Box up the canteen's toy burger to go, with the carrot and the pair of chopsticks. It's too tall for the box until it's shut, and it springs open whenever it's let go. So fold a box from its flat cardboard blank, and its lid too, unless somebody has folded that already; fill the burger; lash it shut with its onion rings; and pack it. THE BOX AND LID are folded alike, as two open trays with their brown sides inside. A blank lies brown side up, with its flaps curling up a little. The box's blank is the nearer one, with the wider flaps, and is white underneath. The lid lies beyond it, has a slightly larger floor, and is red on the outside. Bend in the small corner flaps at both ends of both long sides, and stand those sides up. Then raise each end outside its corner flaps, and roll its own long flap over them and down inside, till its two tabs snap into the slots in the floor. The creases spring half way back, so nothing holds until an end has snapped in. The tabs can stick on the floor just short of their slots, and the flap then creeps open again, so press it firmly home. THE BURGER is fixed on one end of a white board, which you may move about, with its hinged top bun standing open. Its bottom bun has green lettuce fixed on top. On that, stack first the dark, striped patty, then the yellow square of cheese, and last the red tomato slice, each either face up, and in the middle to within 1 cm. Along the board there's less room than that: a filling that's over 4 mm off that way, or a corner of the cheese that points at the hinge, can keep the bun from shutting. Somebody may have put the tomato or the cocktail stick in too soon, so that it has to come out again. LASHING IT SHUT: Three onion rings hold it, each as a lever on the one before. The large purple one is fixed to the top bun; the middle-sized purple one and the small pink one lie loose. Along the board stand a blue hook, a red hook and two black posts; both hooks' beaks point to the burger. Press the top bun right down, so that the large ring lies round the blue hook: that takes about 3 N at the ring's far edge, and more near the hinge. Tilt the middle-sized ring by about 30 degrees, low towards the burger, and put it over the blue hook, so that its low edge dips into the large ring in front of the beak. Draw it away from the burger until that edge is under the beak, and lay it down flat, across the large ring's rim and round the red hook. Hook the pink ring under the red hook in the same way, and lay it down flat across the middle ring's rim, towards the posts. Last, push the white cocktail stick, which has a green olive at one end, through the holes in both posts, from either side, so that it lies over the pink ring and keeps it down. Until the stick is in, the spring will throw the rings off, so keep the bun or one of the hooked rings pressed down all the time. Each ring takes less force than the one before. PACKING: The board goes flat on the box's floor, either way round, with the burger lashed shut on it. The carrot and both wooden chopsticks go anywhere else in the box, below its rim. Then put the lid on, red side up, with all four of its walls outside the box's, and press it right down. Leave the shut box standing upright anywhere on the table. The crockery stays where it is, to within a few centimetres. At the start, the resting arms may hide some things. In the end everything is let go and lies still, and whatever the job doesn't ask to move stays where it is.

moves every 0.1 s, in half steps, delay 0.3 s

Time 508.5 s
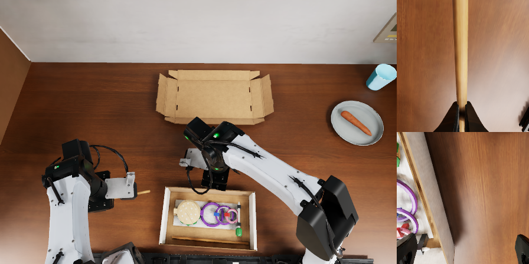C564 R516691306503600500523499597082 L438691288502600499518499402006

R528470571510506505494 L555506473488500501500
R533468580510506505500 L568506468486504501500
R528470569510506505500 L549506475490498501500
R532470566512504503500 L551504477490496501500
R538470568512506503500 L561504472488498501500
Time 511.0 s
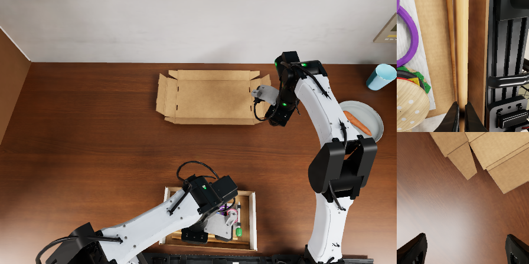C564 R568691354503600506554493584066 L501696263496597476491476403006

R578478534512506497500 L520498507500492496500
R564478528512504497500 L520498507500496496500
R567480524510504495500 L518500507
R572480526510504495500 L518500507
R582482525512506495500 L512500503
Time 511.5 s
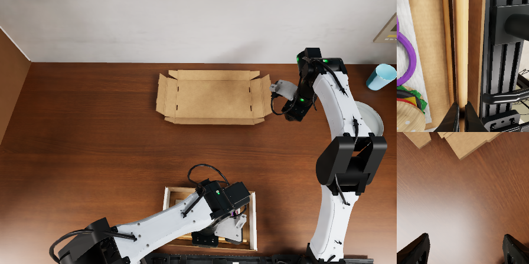C564 R583693358504600507560492580062 L505697261496597476495475403006

R565480522510504495500 L508500502
R571480518510506495495 L504500502
R575480518512506493495
R583484515510506493500
R567482516510504493500
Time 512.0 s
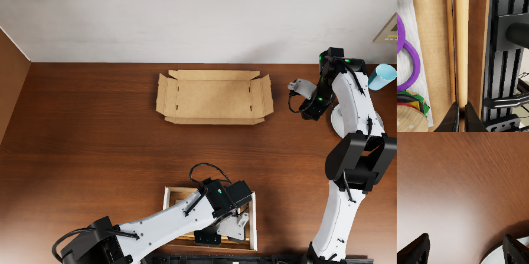C564 R598694360506600508564490576061 L507697262498597475495475403006

R573482514510504493500
R579482510510504493500
R587482509512506493500
R571482510510504493500
R573482510512504493495
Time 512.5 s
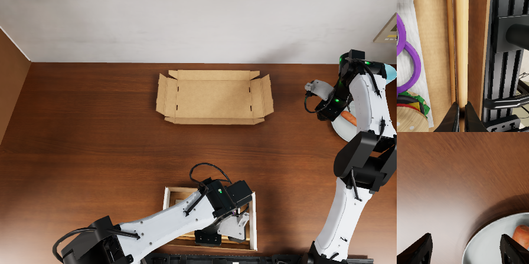C564 R613696360508599507568489572057 L508697262498597475496475403006

R579482510512504491495
R583482509512504491500
R571482512510504491500
R567482510510504491500
R557480509510502493500
